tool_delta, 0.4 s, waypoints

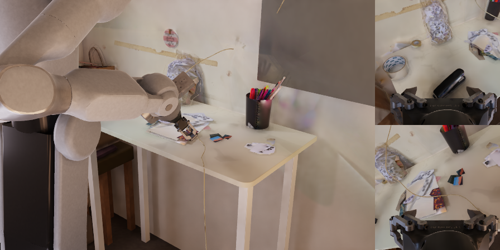R -15 510 1197, 20 60 77, 66 51 -56, 102. L -369 465 1551, 69 69 23, 28 4 -96, 102. Camera 596, 0 39 92, 100 0 0

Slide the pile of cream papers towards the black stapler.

R447505509493499543500 L504498519471494528500
